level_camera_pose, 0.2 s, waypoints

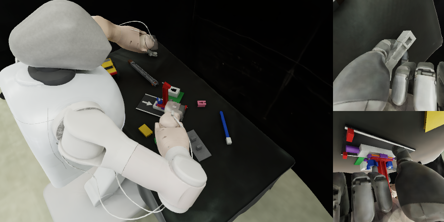R 1 883 666, -10 91 40, -56 28 -78, 58, tips -54 -63 201, -50 -132 201, -22 -78 97, -3 -80 91, 16 -85 80. L -138 915 1205, -49 71 52, 72 -2 70, 19, tips -41 83 194, -41 112 195, -25 78 97, -3 80 93, 15 86 83. Camera 950, -1 79 61, 100 1 0
R500721416490591540444528422058t500500500i500500500m500500500r500500500l500500500 L466729551451571552572498570019t500500500i500500500m500500500r500500500l500500500

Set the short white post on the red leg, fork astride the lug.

R500721416490591540444528422060t500499500 L464728551452573548570499572002i500501500
